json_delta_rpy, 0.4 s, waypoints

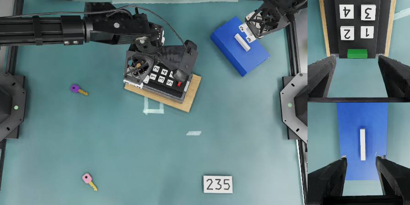R 182 -257 141, 16 18 -97, 58 -81 -5, 34. L 94 21 96, 0 -1 -100, -93 35 0, 49. Camera -149 -7 769, 21 1 -98, 0 -100 -1

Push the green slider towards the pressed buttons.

{"right": {"position": {"x": 0.1, "y": -0.3, "z": 0.0}, "grip": 0.52}, "left": {"position": {"x": 0.0, "y": -0.1, "z": -9.6}, "rotation": {"roll": 0.7, "pitch": -0.1, "yaw": 0.1}, "grip": 0.76}}
